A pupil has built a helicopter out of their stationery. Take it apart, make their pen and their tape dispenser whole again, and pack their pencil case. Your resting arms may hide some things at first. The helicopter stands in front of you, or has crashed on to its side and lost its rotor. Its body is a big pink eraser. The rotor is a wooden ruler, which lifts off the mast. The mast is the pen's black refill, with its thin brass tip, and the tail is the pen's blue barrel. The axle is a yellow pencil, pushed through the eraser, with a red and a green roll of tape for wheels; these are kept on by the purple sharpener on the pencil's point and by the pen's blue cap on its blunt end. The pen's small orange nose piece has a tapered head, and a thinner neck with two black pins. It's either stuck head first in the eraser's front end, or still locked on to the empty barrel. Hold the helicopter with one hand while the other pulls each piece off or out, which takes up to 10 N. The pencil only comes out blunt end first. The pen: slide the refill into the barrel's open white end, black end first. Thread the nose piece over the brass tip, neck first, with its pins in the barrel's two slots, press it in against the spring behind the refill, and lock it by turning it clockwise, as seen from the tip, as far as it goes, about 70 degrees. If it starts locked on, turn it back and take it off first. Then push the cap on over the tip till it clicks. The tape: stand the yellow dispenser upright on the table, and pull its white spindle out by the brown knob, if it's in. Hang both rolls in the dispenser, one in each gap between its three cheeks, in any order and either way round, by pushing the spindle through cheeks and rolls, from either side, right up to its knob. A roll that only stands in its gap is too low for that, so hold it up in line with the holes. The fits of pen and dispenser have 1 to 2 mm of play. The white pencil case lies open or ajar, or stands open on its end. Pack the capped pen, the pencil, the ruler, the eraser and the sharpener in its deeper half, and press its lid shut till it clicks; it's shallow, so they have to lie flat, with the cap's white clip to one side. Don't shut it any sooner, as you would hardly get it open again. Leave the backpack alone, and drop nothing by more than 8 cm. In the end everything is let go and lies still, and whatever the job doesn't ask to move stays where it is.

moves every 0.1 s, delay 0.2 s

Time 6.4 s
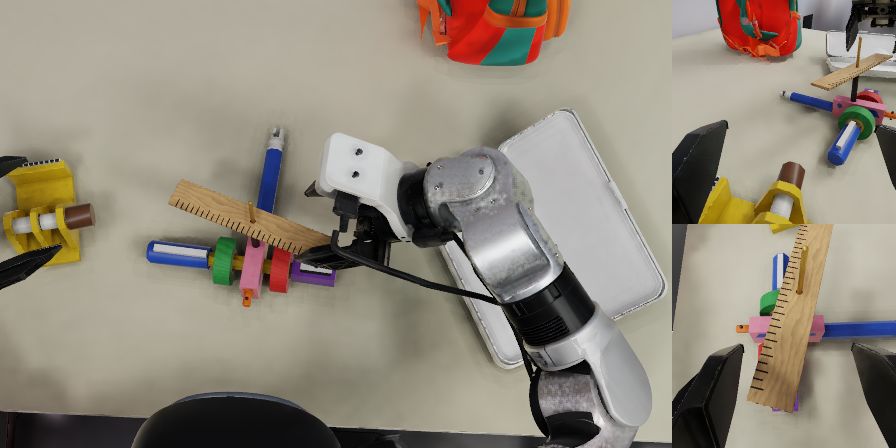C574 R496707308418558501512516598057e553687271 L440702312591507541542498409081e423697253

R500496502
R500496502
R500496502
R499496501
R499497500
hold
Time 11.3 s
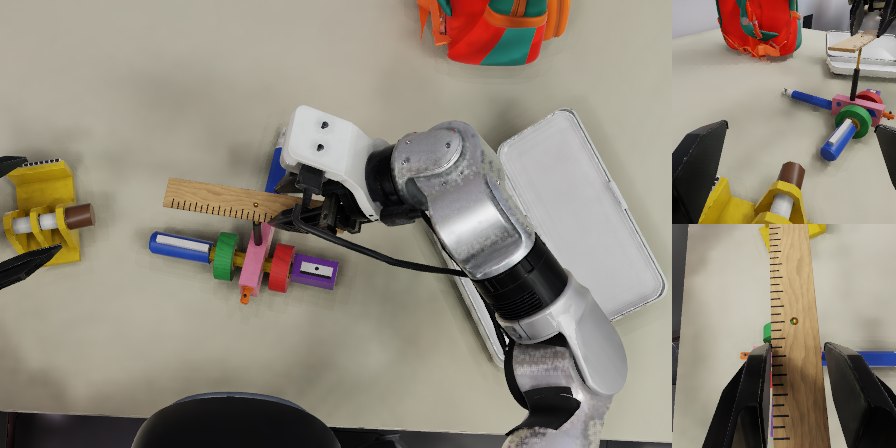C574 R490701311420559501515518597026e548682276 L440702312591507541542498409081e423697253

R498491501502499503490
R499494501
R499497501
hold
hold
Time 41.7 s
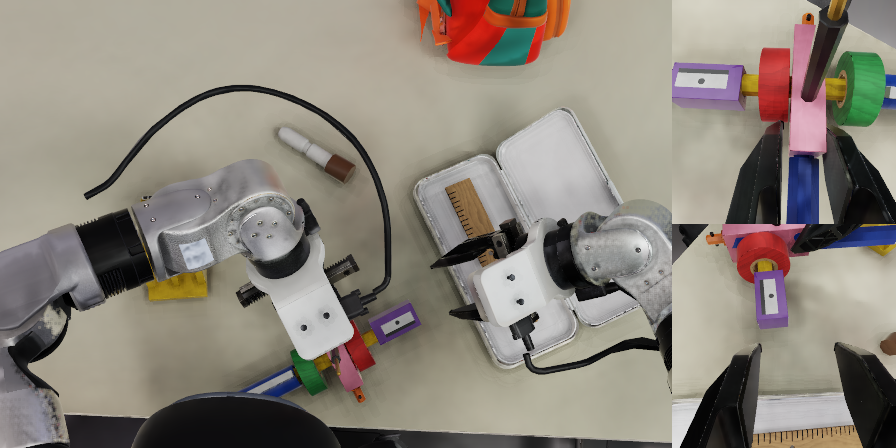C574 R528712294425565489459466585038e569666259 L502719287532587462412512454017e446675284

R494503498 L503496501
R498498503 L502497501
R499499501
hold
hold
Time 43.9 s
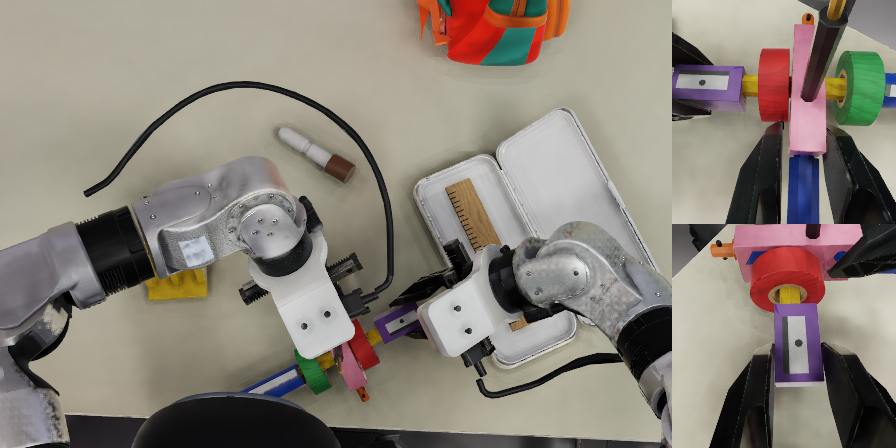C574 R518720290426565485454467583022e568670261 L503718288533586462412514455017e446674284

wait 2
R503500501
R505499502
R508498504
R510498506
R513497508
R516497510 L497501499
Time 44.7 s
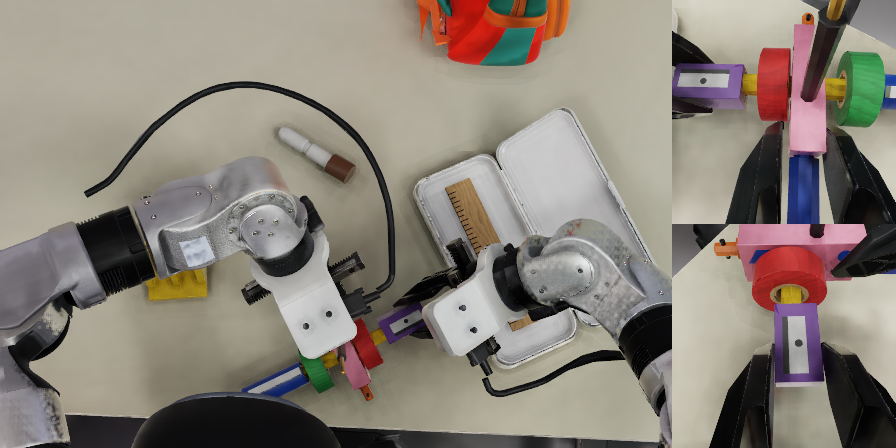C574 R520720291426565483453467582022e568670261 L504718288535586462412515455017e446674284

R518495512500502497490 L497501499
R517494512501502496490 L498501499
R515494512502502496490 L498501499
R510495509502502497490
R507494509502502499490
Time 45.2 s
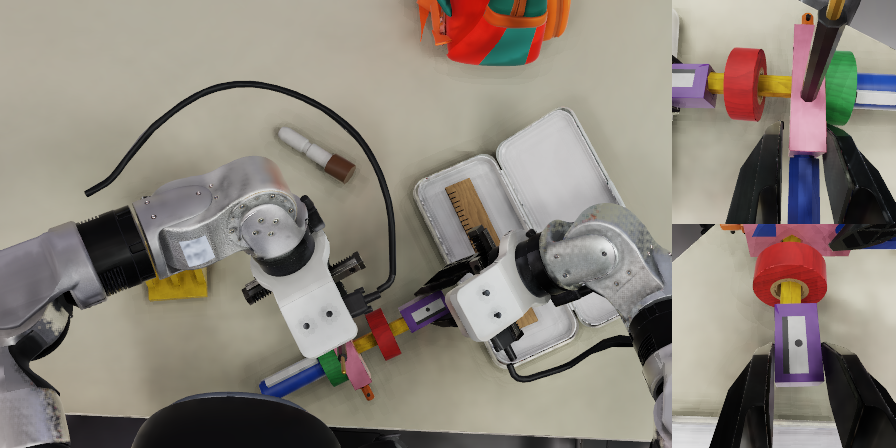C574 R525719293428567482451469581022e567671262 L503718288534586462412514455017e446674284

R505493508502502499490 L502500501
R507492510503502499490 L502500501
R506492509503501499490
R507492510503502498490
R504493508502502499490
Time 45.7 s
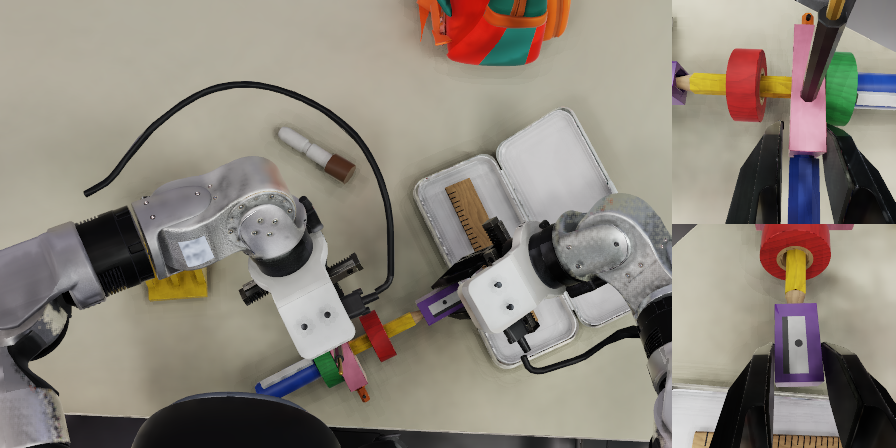C574 R529719295431570483450470581022e567670262 L503718287533586462412514455017e446674284

R502494507
R501495506
R500495505
R499495505
R499495505
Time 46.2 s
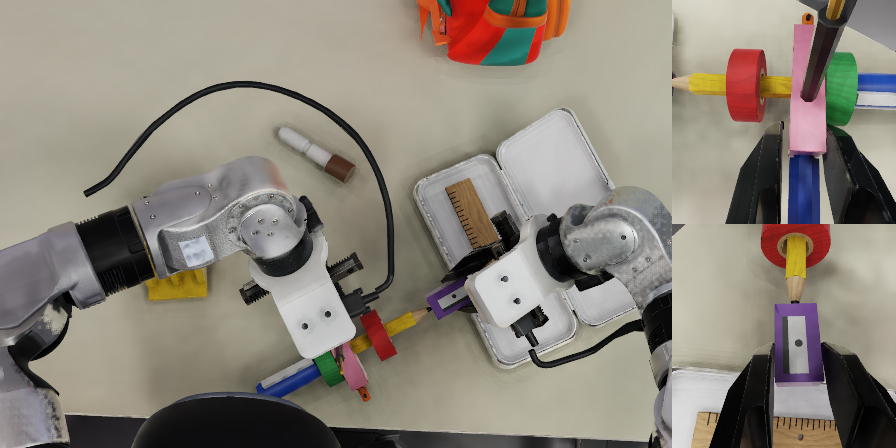C574 R530718296433572484449471581022e567670263 L503718288533586462412514455017e446674284

R499496504
R500498502
hold
hold
hold
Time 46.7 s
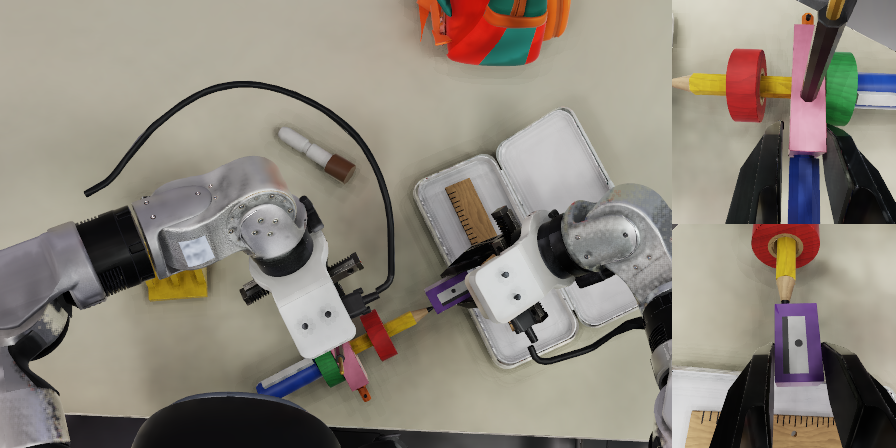C574 R530717297432572485451470582022e567669263 L503718288533586462412514455017e446674284

hold
R503499502
R505499503
R507499504
R506499503
R504500502
R502501500
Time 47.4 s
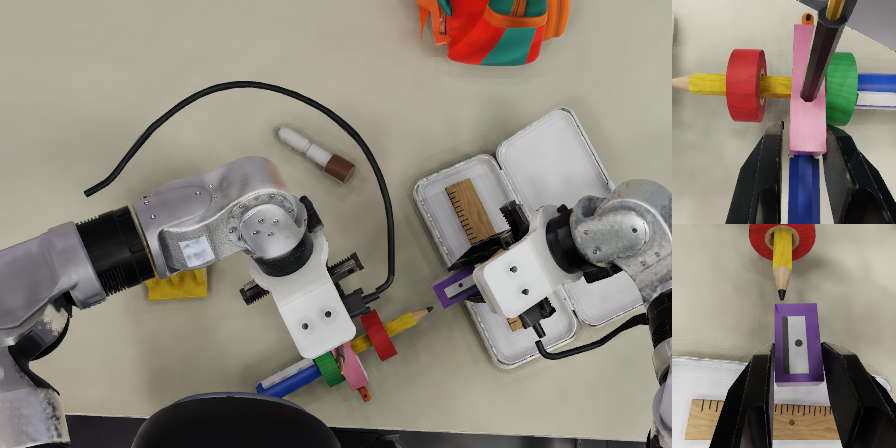C574 R532716298432572486451469582022e566670263 L503718288533586462412514455017e446674284

R500502498
R500502498
R500503498
R500502498
hold
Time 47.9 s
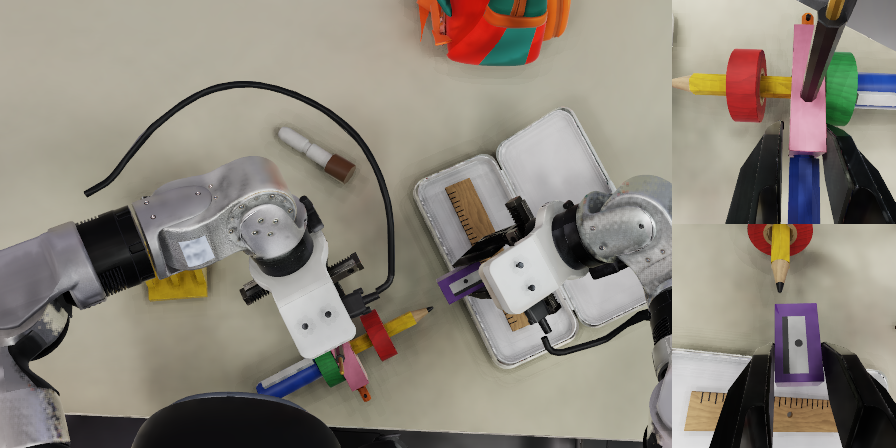C574 R533716299432572486451469582022e566670264 L503718288533586462412514455017e445674284

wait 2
R504500502499504504490 L490494503503497495490
R509499505497509508490 L480487507506495490490
R509497507495519515490 L476483508508494487490
R505496507494526520490 L482482505508496487490
R504496506494531523490 L491488502505499491490
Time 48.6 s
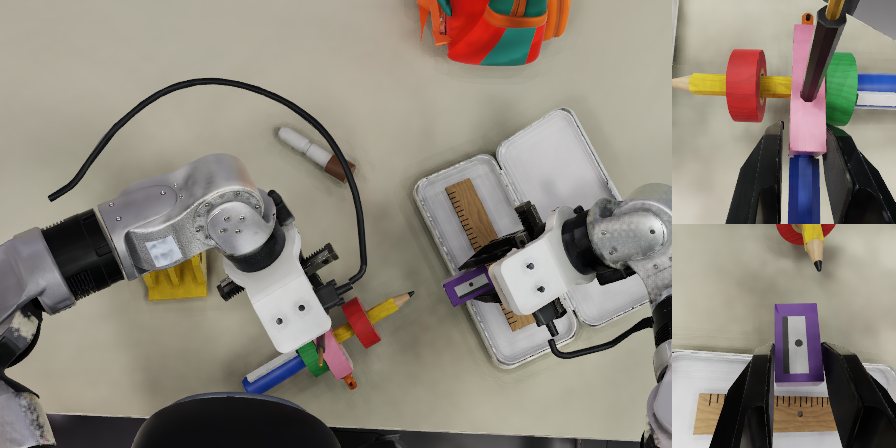C574 R534717299427567488458469586022e567672262 L498716290540586467416521451017e440673282

R503495508495533523490 L498493500502500495490
R504495508495535520490 L502497499
R504496508495535518490
R505498506494537514490
R504501505493537512490
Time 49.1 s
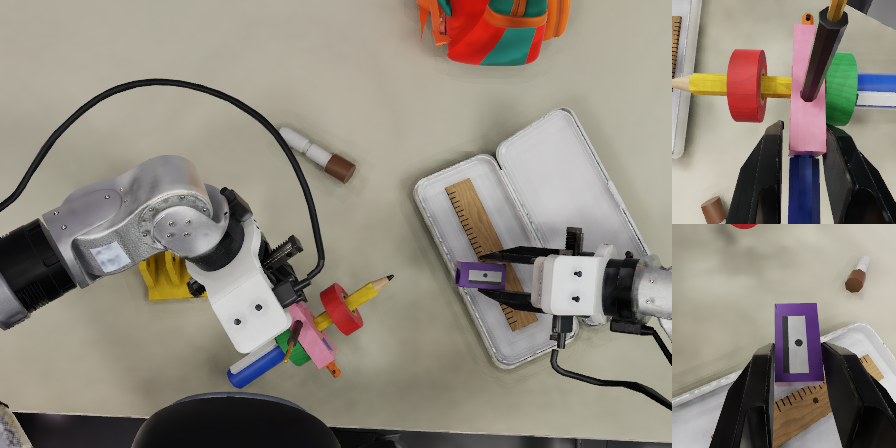C574 R537717301412542524513472595022e571674253 L495712291548583473419531450017e433672278

R506502504490538507490
R505504503488537505490
R506506501484537501490
R505509499481536500490
R504510497480531498490
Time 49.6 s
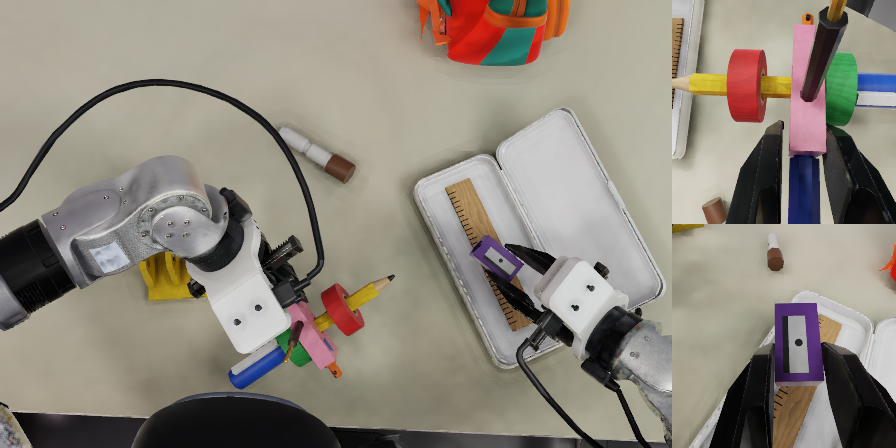C574 R540716304434536566566486574022e574667244 L495712291549583473419531450017e433673278

R502510496481526498490
R501514495485517498490
R500517496490511499490
R500513497495505499490
R499507498
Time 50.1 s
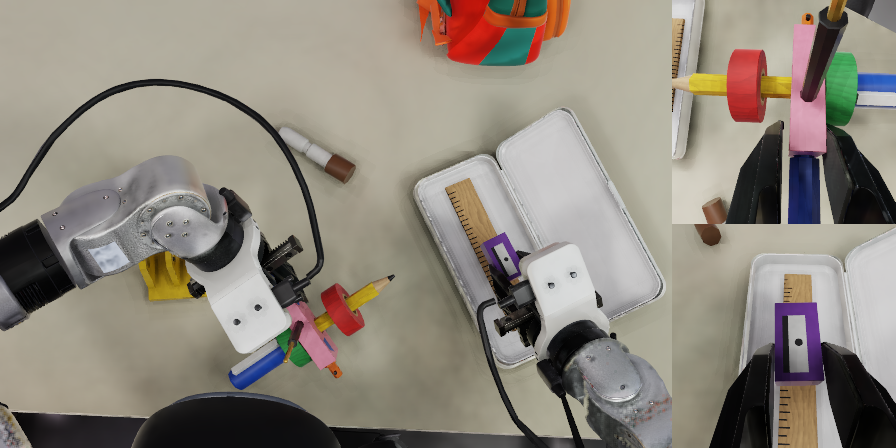C574 R542719304464554576590500543022e574660241 L495712291549583472419531450017e433673278

R501503497
R499502497
R499503497
R499502497
R499502497
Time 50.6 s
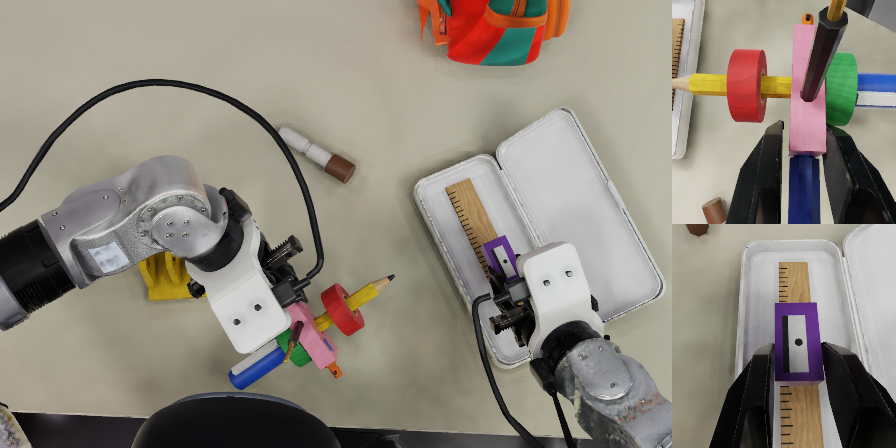C574 R543721304467556576592501540022e574662242 L495712291549583472419531450017e433673278

R499501498
hold
hold
hold
hold
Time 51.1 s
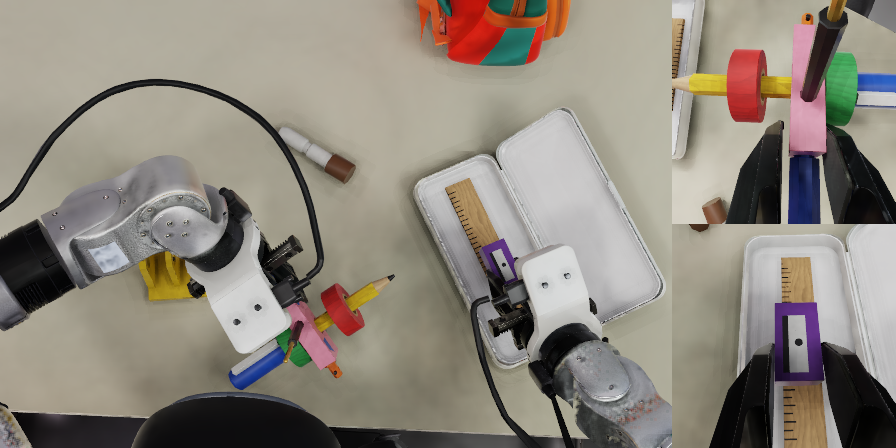C574 R542722303466556575592501540022e574662242 L495712291549583472419531450017e433673278

R500506500501500499490
R500510501501501498490
R499511502
R500508502
R501508501
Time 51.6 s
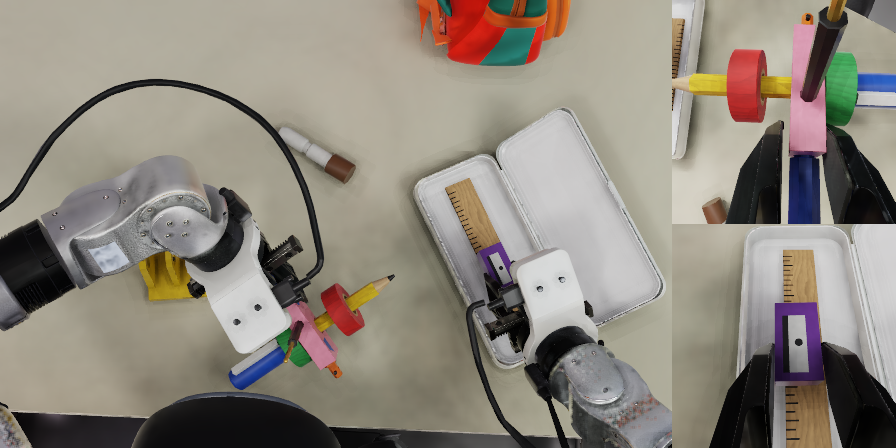C574 R542724303467557576592499540022e574663243 L495712291549583472419531450017e433673278

R501508501
R500506501
R500506501
R500506501
R500505501501500500514
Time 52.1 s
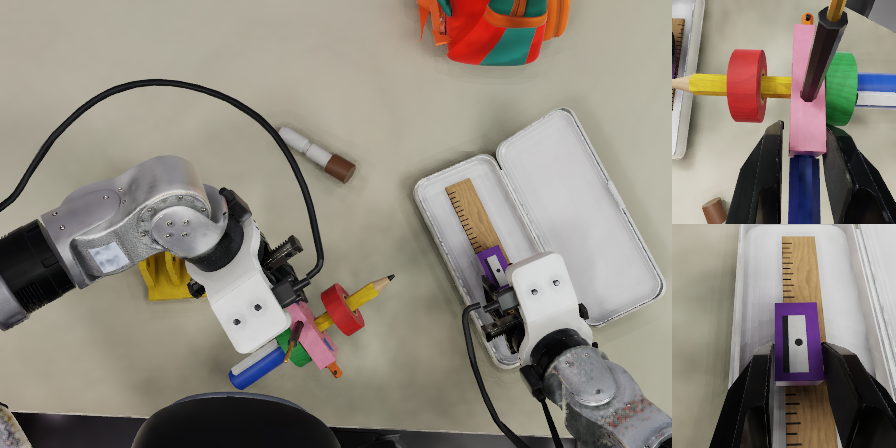C574 R542727303468557576592499540022e574666244 L495712291549583472419531450017e433673278

R500502501501500500508
R500501501501500500506
hold
hold
hold
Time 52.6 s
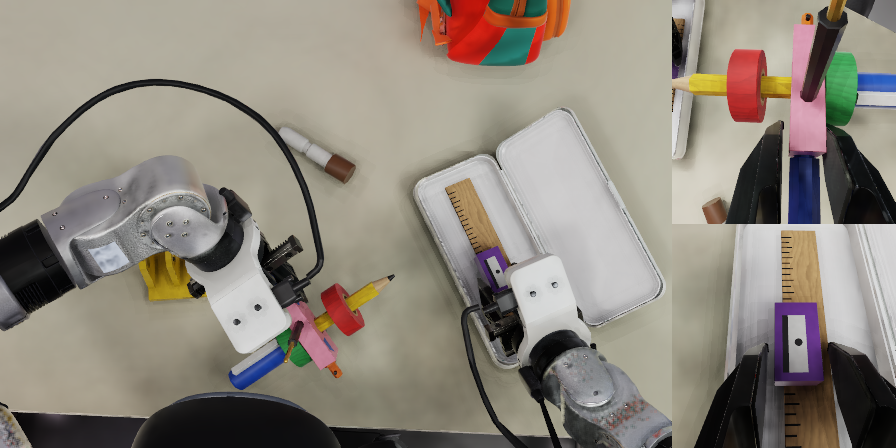C574 R542729304468556576592498540030e574667245 L495712291549583472419531450017e433673278

hold
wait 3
R504487495501499499500 L491505506501502501490
R507473490503497498500 L482510513501503502490
R510472495511487492531 L484509512501502502490
R509480505519477488531 L491506507
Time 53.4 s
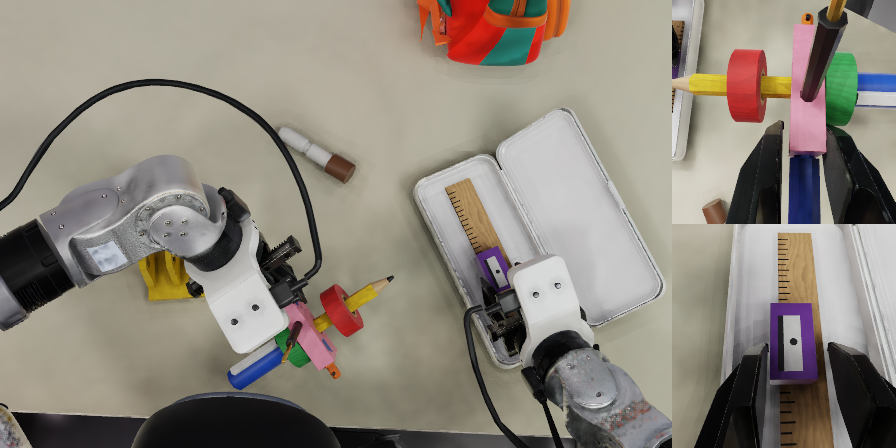C574 R544727303469556577592496540030e574666244 L494713292549582472419532451017e433673278

R506488511524471483519 L497502500
R504490512526470481500 L498502500
R490490503526470481500 L498502500
R481491496527470481500 L499502500
R474491490527470480500 L499502500
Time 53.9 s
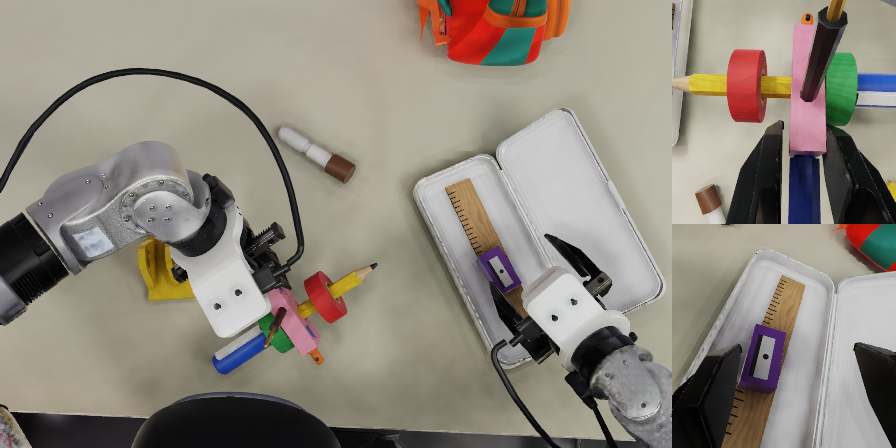C574 R546719305452542577570465562060e575664242 L491714294549583472418532452017e433674278

R471492488527470480500
R471491487527470480500
R469491487527470481500
R468492486526469481500
R466492485527470481500
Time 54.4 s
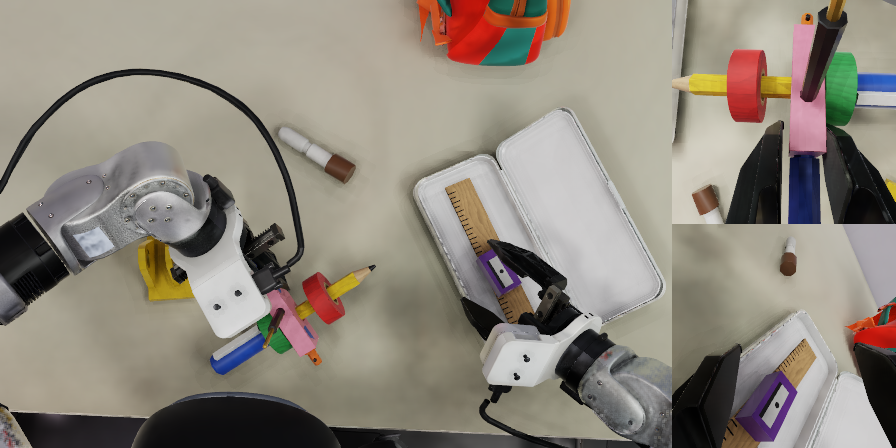C574 R534716301430532564523425562060e574667245 L490714294548583472418531452017e433674278

R465492484527470482500
R463491484527470482500
R464491486525473484500
R464493487523475485500
R467498495516484490500
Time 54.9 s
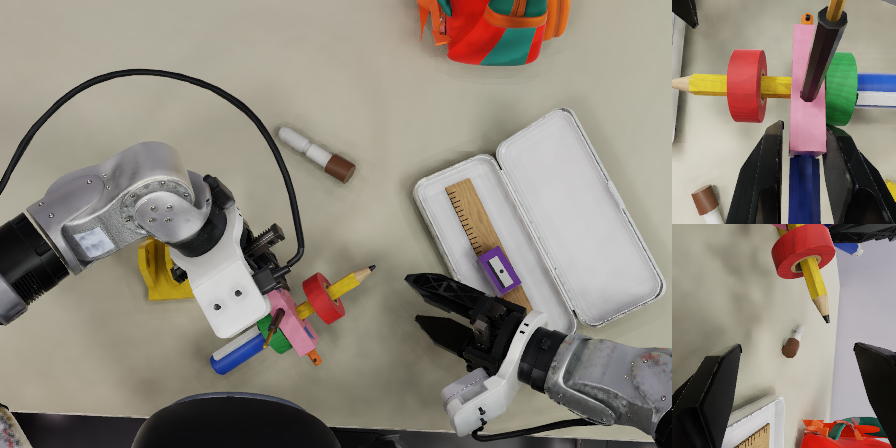C574 R519713294415535540476408530060e574666247 L490714294548583472418531452017e433674278

R470502502511490494500e496517510
R482502505505497498500e498514506
R492497506504500500500
R499495506
R499496503
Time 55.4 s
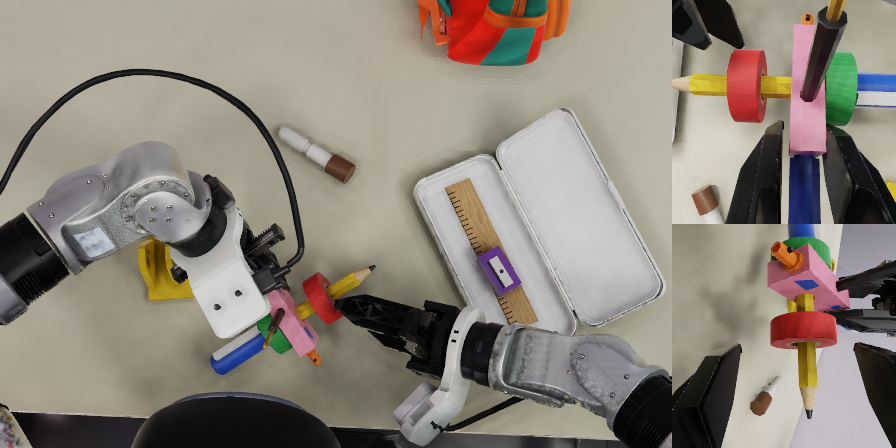C574 R507715291413540528461408508060e573670250 L490714294548583472418531452017e433674278

R499497502
R499496502
R500497502
R500498502
R500498501
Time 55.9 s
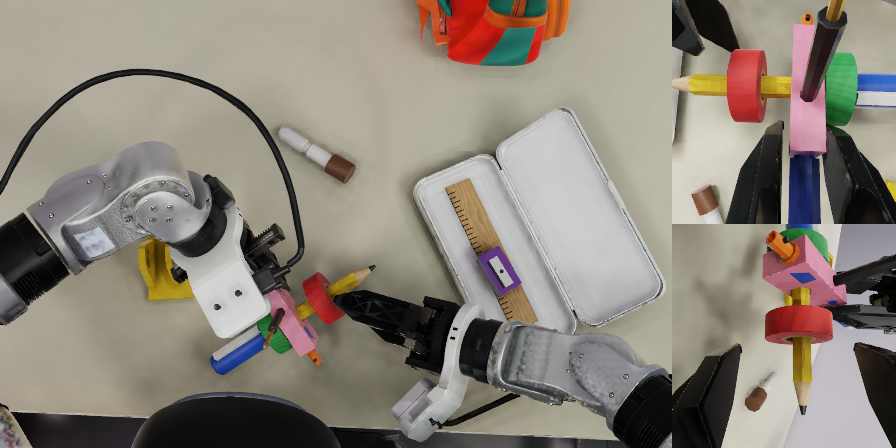C574 R507714292413539529460408506060e573670250 L490714294548583472418531452017e433674278

hold
hold
hold
hold
R492503503
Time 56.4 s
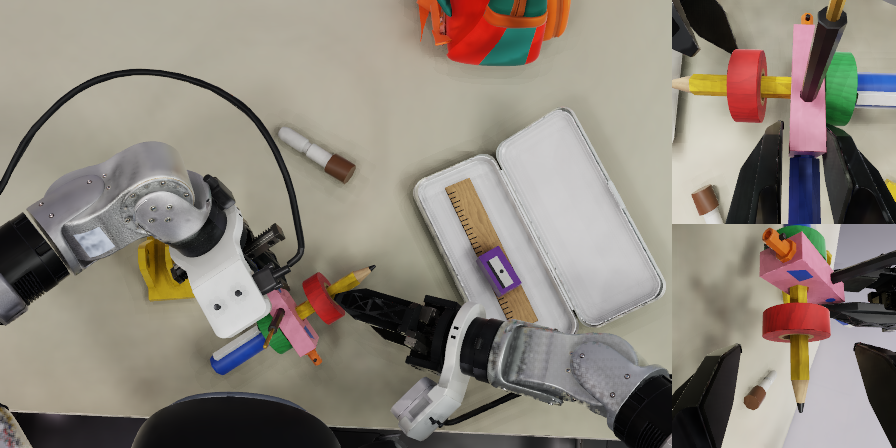C574 R507713292413539530461408506060e573671251 L490714294548583472418531452017e433674278

R483507506500499501500
R480509507
R484510507500499500500
R491508505
R494505503
R498504501501500499460
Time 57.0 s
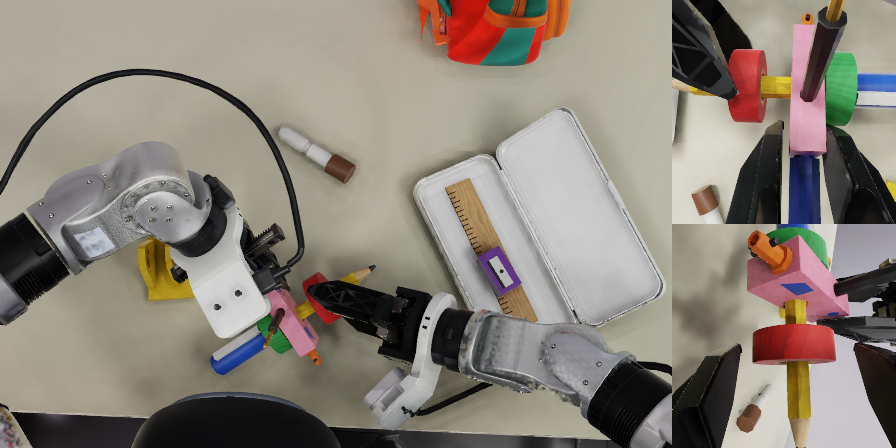C574 R501715295412537529463407506060e571675254 L490714294548583472418531452017e433674278

R499502500501499499460
R500502500501499499460
R499502499501499500460
R499502499501499500460
R500501499500499499460
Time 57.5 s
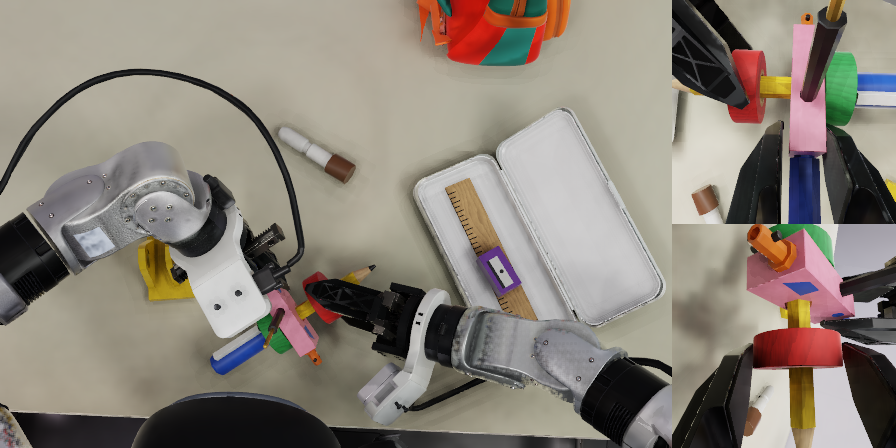C574 R500716296412537529463407506045e570676255 L490714294548583472418531452017e433674278

R500502499
R500501500
hold
hold
hold
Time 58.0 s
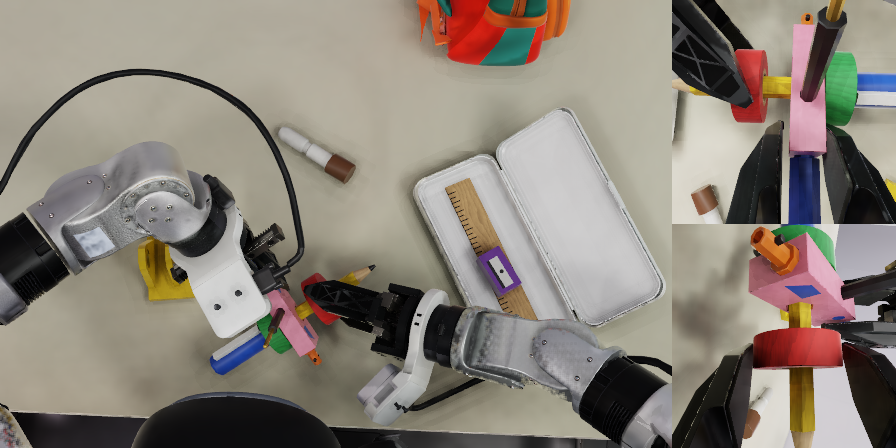C574 R500716295412538528462408505045e570676255 L490714294547583472418531452017e433674278

hold
hold
R500499500501500499490
R502498501
R504497502
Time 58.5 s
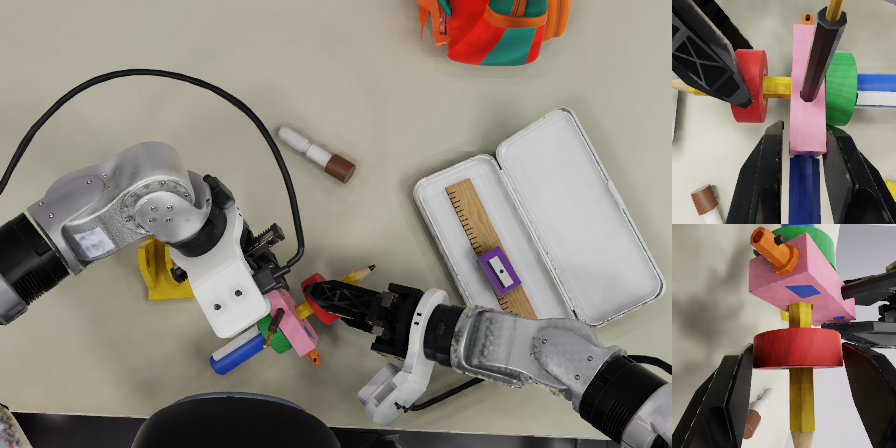C574 R500716295412538528462408505045e570676255 L490714294547583472418531452017e433674278

R507496504
R510495506
R512494508
R513493509
R516492510
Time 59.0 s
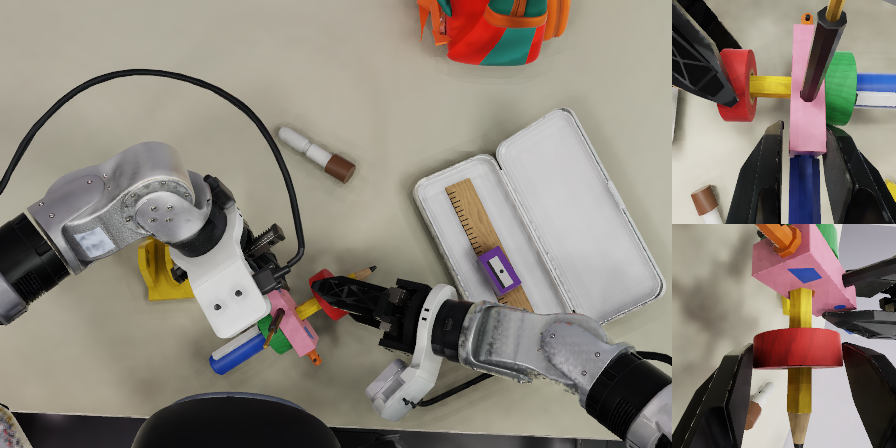C574 R502716297412539528460408505045e570675255 L490715294547583472418531452017e433674278

R518491511
R512493508
R511493507
R510493507
R512492508
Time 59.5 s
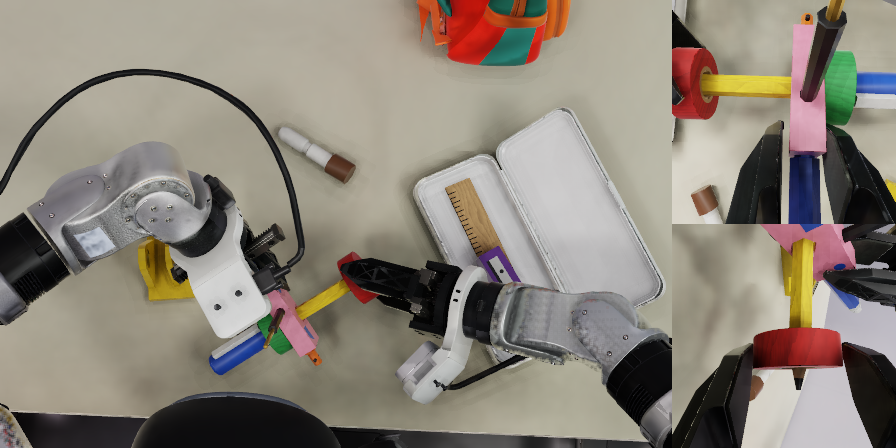C574 R508714300412539528460408505045e571672255 L490715294547583472418531452017e433674278

R508494506
R507494505
R506493505
R507493506
R508493506
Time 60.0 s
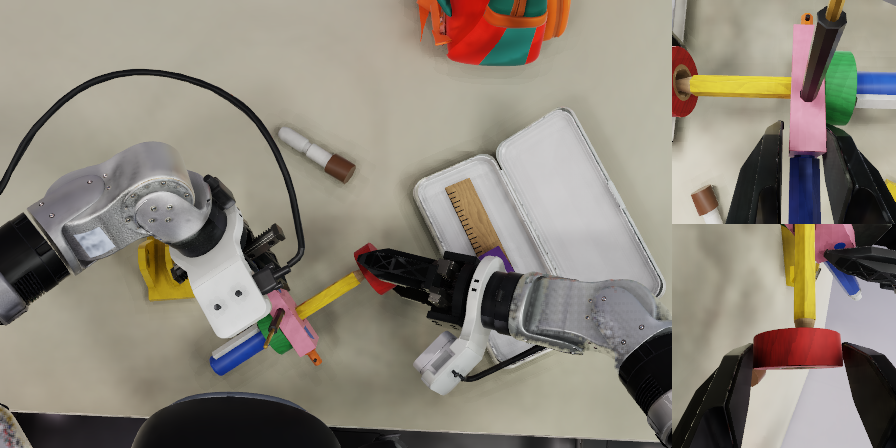C574 R512713302413540528460408506045e571671256 L490714294547583472418531452017e433674278

R508493506
R506494505
R504496504
R502496502
R501496502
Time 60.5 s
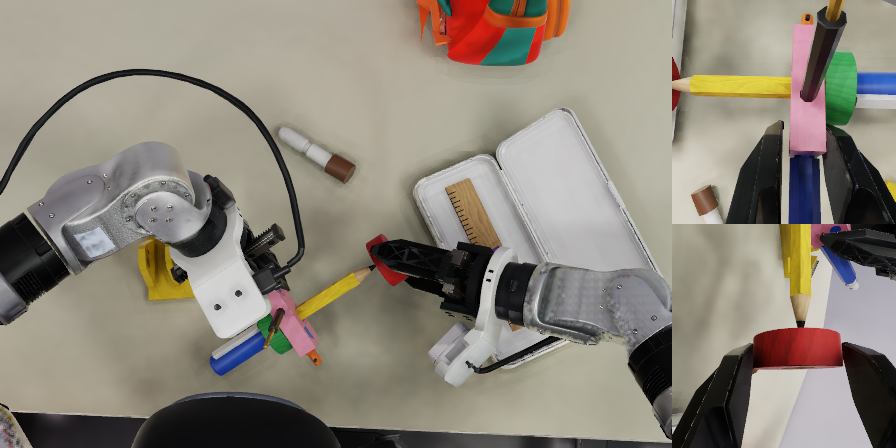C574 R514711303412539528461408506045e570670256 L490714294547583472418531452017e433674278

R500496502
R500496502
R500497501
hold
hold
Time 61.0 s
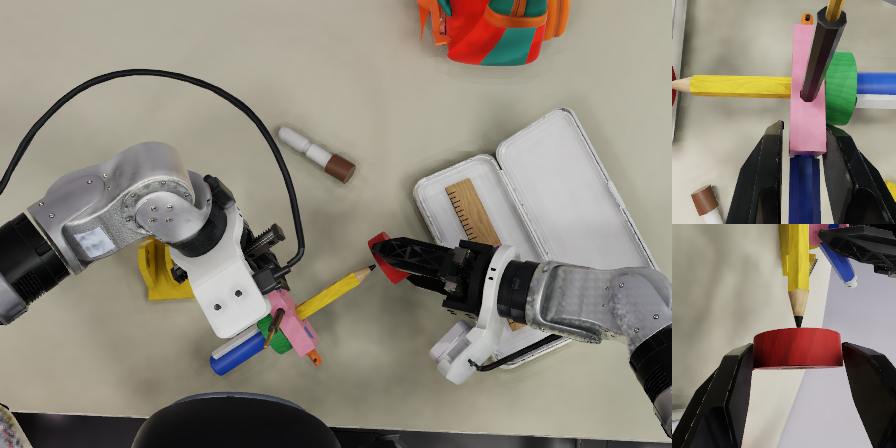C574 R514711304412539528461408505045e570670256 L490714294547583472418531452017e432674278

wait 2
L490490507498489496490
L479480514496478493490
L470471521493467489490
L469468521491464487490
R497498503494502500490 L467467524491461485490
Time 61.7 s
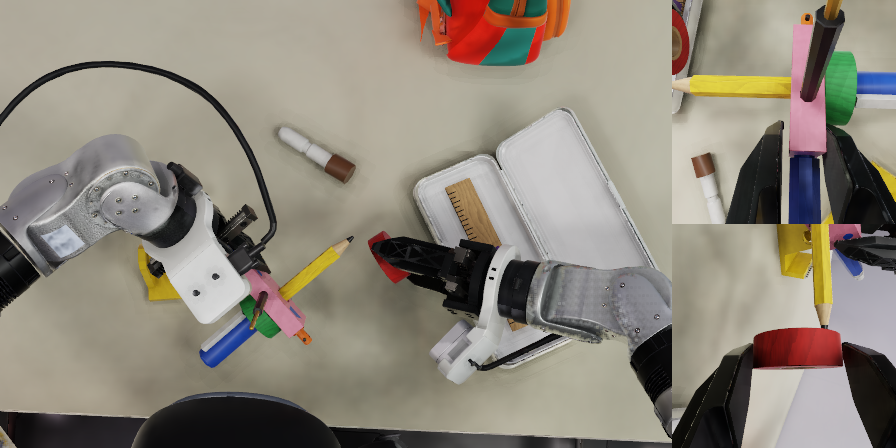C574 R514710304412539528461408504045e570670256 L485710298555581479428533438017e428672274

R493496506489504500490 L466467526491461485490
R476496504477507501490 L465475531491461485490
R461499500468510502490 L463483536491461485490
R451499497462512502490 L464501542490459485490
R449499496459513502490 L466513545491459486490
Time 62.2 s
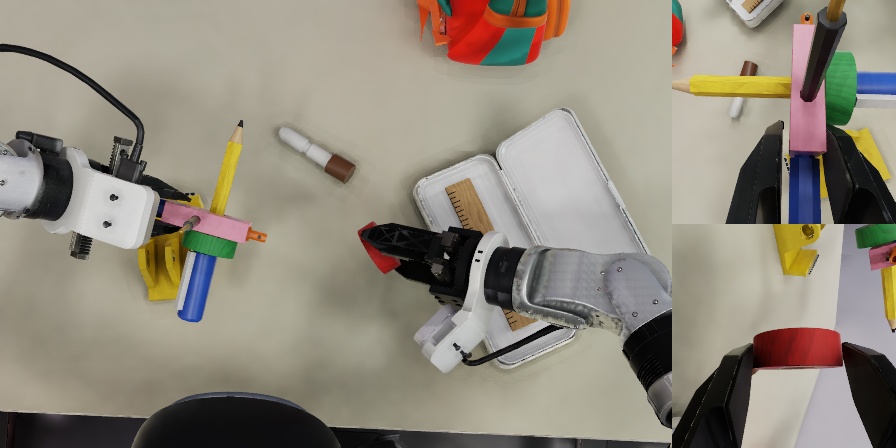C574 R510709306414544526460410520045e569670259 L470697310574567508481532407017e419667263

R449500496458513501490 L471527544491459486490
R449501495458513500490 L475535542491459487490
R450502495459513499490 L479540538490460487490
R451502496459513499490 L480539536491462488490e507526508
R452501497459513499490 L482534530492467490490e508525508
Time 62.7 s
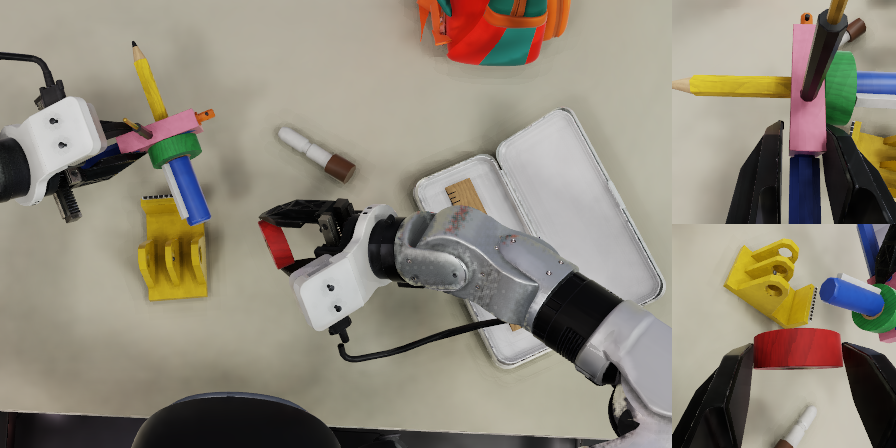C574 R487708305416552514472435571045e560672270 L459705329571555545543517411017e419671263

R453499499460513499490 L483526527495472492490
R458498500465512499490e457508516 L488511518498483495490
R463498500469511500490e459508511 L493506508499492498490
R475504502479508500490 L495502501
R485511502486505500490 L498502499
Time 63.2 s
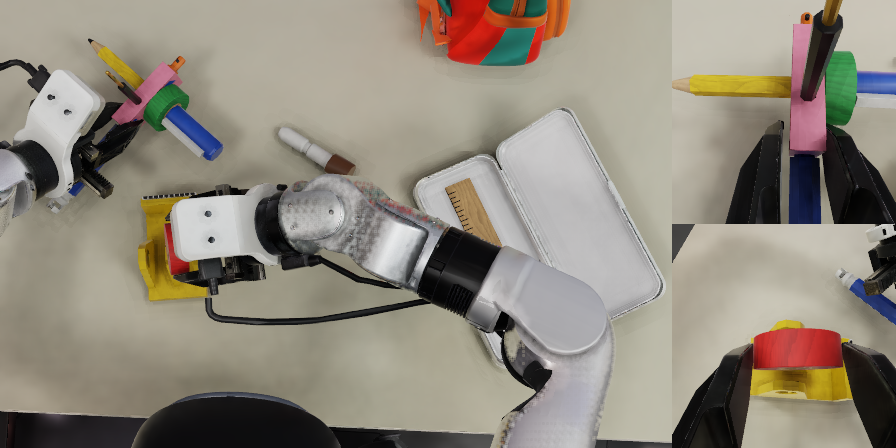C574 R466709304417555497486484598045e543674280 L454717340555552565575502434017e422680266

R493507502494502501490 L499502499
R496503499
R497498498
R497498497
R497498497
